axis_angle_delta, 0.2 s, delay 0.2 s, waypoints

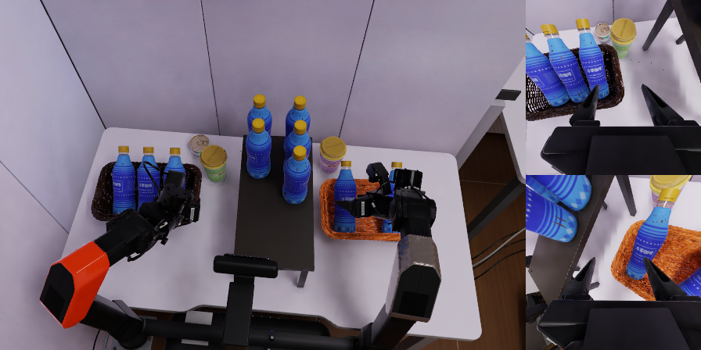R 337 -243 194, 45 63 -63, 49 -76 -42, 82. L 302 197 194, 76 -8 -65, -12 -99 -2, 73. Camera -231 -58 1262, 50 4 -86, 9 -100 0

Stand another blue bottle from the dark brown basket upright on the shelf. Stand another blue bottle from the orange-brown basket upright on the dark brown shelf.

right position: 0.8 -1.9 -3.4; rotation: -0.26 0.74 -0.61 9.5; gripper: 8.2
left position: 0.7 5.5 -3.0; rotation: 0.04 0.70 0.72 12.4; gripper: 7.4
